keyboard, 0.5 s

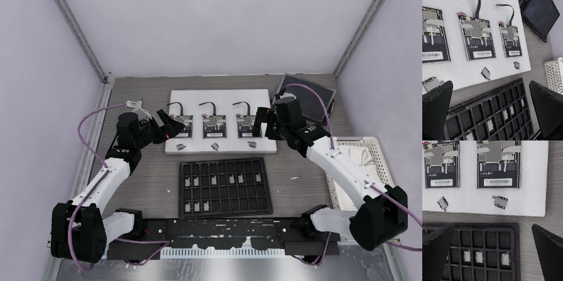R 178 776 485, -19 67 72, 97 25 2, 89. L -152 775 496, 53 36 77, 70 -70 -16, 89. Camera 963, -2 87 50, 100 2 0

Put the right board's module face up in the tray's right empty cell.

R> a6 f16 w7 k3 q10 l9 x24
